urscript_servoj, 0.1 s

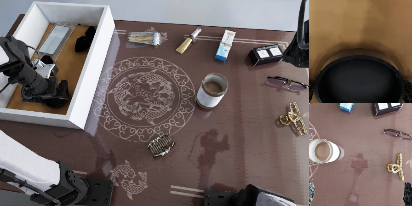R joints -13 78 98 -84 -5 -12, 276 -274 309, 44 0 -90, 0 -100 0, 94. L joints 30 110 68 -49 0 19, 287 397 17, 0 0 -100, 18 -98 0, 94. Camera 48 -11 571, 40 7 -91, 9 -100 -4
servoj([-0.2321, 1.3539, 1.7065, -1.4700, -0.0948, -0.2074]) # right
rq_move(0) # right
servoj([0.5231, 1.9138, 1.1922, -0.8472, -0.0018, 0.3336]) # left
rq_move(0) # left

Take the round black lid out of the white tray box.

servoj([0.5230, 1.9135, 1.1918, -0.8458, -0.0019, 0.3336]) # left
rq_move(96) # left
